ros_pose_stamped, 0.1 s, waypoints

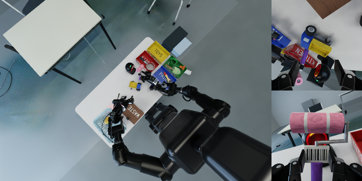R 541 -156 121, 97 18 -14, 12 -93 -36, 46. L 447 93 165, 18 -64 -75, 66 65 -39, 67. Camera 385 66 1047, 7 -7 -100, -71 -71 0
right_pose: {position: {x: 0.5410, y: -0.1558, z: 0.1209}, orientation: {x: -0.751, y: 0.074, z: -0.631, w: 0.179}}
right_gripper: {position: 0.0461}
left_pose: {position: {x: 0.4474, y: 0.0928, z: 0.1650}, orientation: {x: 0.304, y: 0.885, z: -0.291, w: 0.200}}
left_gripper: {position: 0.0670}

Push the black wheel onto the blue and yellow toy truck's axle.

right_pose: {position: {x: 0.5405, y: -0.1552, z: 0.1211}, orientation: {x: -0.753, y: 0.076, z: -0.629, w: 0.179}}
right_gripper: {position: 0.0000}
left_pose: {position: {x: 0.4643, y: 0.1272, z: 0.1357}, orientation: {x: 0.344, y: 0.902, z: -0.183, w: 0.185}}
left_gripper: {position: 0.0678}
